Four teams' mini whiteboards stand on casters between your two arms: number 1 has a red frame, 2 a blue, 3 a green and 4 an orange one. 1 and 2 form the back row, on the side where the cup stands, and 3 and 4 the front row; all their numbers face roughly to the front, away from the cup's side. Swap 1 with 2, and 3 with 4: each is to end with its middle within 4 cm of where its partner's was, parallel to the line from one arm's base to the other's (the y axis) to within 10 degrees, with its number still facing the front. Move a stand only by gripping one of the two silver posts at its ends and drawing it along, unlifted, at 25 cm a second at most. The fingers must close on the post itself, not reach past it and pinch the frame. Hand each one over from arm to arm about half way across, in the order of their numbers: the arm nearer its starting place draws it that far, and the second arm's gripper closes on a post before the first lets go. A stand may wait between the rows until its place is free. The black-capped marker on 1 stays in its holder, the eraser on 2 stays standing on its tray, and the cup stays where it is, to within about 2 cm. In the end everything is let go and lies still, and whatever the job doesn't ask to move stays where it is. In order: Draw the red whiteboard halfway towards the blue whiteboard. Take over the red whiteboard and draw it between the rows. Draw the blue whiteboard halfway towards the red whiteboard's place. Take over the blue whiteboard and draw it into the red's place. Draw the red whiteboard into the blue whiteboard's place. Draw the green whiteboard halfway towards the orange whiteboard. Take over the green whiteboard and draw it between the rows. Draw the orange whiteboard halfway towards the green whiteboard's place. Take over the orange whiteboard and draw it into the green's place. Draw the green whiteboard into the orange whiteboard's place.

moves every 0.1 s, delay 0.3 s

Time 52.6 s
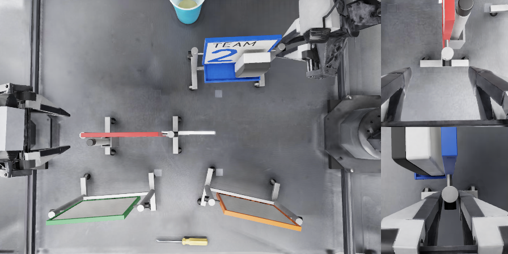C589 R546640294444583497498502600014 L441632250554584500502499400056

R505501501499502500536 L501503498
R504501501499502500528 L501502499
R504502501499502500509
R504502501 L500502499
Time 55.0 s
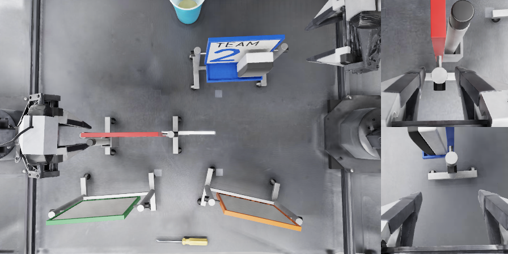C589 R557629293444583496500505600056 L447643248555584500501499400021

R499495504 L500498501500500499486
R499496503 L500498503500500499486
R499498501 L500499506
L500499512
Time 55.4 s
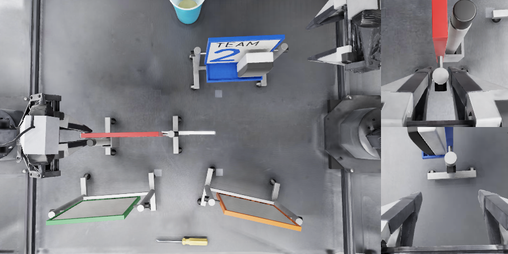C589 R557628294444583497500504600056 L447643248555584500501499400014

L499499518
L499499525
L498499529
L498499532
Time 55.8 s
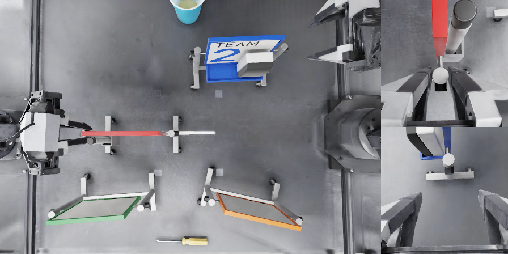C589 R557628294444583497500503600056 L447643250555583499500499400014

L499498532
L499499534
L499499535
L498499539
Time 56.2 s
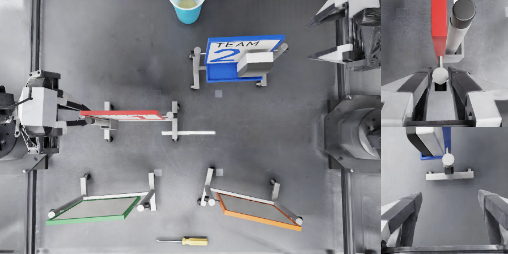C589 R557628294444583497500503600056 L447643262556583500501500400014

L498499540
L498499541
L498499537
L499499527
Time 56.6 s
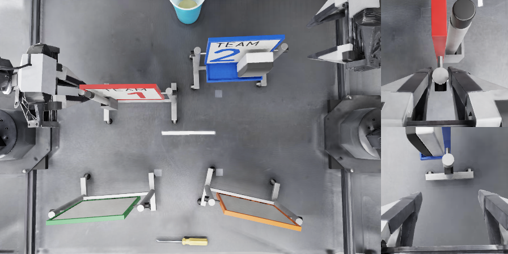C589 R557628294444583497500503600056 L446643275556583500501500400014

L499499521
L500499518
L499499517499501500490
L499499515
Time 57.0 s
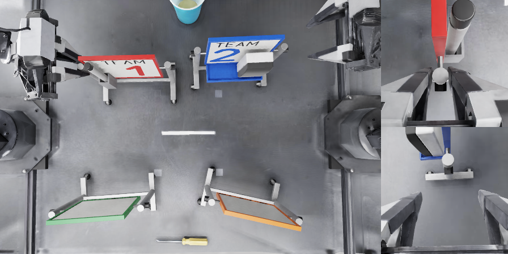C589 R557628294444583497500503600056 L446643286556583500501500400014

L498500513
L499499509
L499499508
L499500507
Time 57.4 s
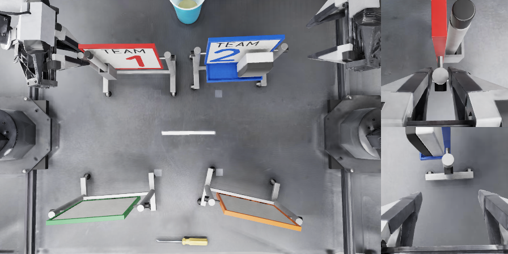C589 R557628294444583497500503600056 L446643290556583500500500400014

L499500508
L499500508
L499500506499500500535
L499499503499500500535
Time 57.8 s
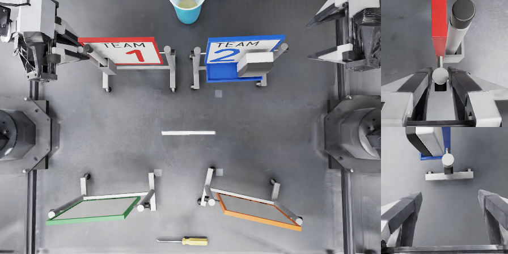C589 R557628294444583497500503600056 L445643293556583500500499400014

L500498501499500500528
L500496500500500499509
L501495500
L501494500
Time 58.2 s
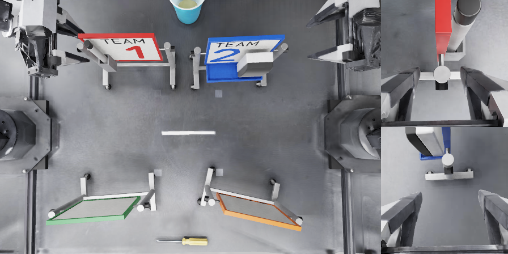C589 R557628294444583497500503600056 L445644295555584499501498400043

L501495500
L501495501
L501496501
L501497500
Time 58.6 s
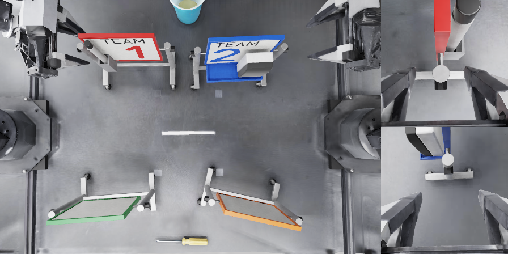C589 R557628294444583497500503600056 L445644295555584498500498400048

hold
hold
hold
hold
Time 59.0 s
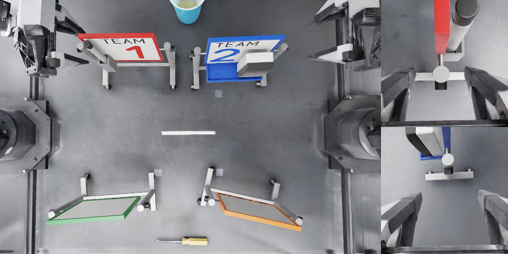C589 R557628294444583497500503600056 L445643295555583499501498400048

L496494500501500501509
L492486500502499501509
L482472491505496502506
L474462482507494504500
L477465473507495504500
L482475467505497505500
